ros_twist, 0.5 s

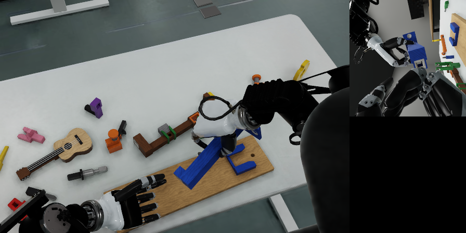R 356 -13 156, -33 20 -92, 73 67 -12, 26, tips -46 123 179, -52 172 196, -52 124 145, -72 130 134, -91 136 124. L 323 111 153, 47 -86 22, 26 -11 -96, 51, tips 50 102 186, 54 187 196, 55 125 144, 76 130 135, 96 133 126. Camera -14 172 858, 56 -15 -82, -26 -97 0

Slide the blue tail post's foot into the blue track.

right_twist: {linear: {x: 0.000, y: 0.000, z: 0.000}, angular: {x: 0.00, y: 0.00, z: 0.00}}
right_gripper: {position: 0.000}
right_thumb: {thumb_x: 0.000, thumb_y: 0.000, thumb_z: 0.000}
right_index: {index_x: 0.000, index_y: 0.000, index_z: 0.000}
right_middle: {middle_x: 0.000, middle_y: 0.000, middle_z: 0.000}
right_ring: {ring_x: 0.000, ring_y: 0.000, ring_z: 0.000}
right_little: {little_x: 0.000, little_y: 0.000, little_z: 0.000}
left_twist: {linear: {x: -0.023, y: -0.025, z: -0.019}, angular: {x: -0.14, y: 0.20, z: -0.02}}
left_gripper: {position: 0.048}
left_thumb: {thumb_x: 0.000, thumb_y: 0.000, thumb_z: 0.000}
left_index: {index_x: 0.000, index_y: 0.000, index_z: 0.000}
left_middle: {middle_x: 0.000, middle_y: 0.000, middle_z: 0.000}
left_ring: {ring_x: 0.000, ring_y: 0.000, ring_z: 0.000}
left_little: {little_x: 0.000, little_y: 0.000, little_z: 0.000}
